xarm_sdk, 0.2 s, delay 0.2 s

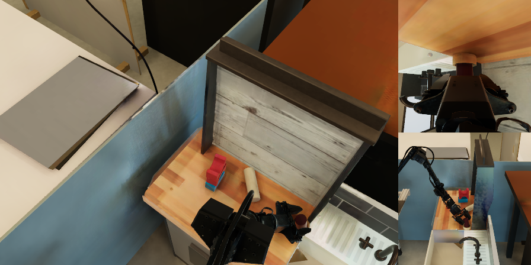R 404 -50 45, 66 -55 -51, 63 77 0, 45. Camera 35 -24 843, 44 34 -83, 60 -80 0
arm.set_servo_cartesian([403.7, -49.9, 45.0, -179.8, 59.4, 140.9])
arm.set_gripper_position(686)

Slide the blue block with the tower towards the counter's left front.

arm.set_servo_cartesian([387.1, -38.5, 58.0, -178.7, 59.3, 141.3])
arm.set_gripper_position(698)
